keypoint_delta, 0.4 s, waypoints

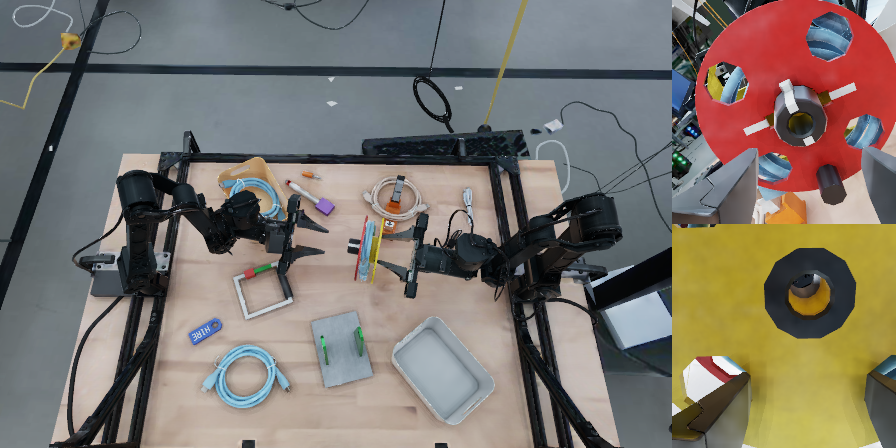R 101 863 339, -98 1 20, -19 26 -95, 49. L -30 898 373, 98 4 -19, -18 64 -75, 46. Camera 1029, 0 91 42, 100 0 0

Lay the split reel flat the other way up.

R500500500497503488502497510 L514505496509518550493480460
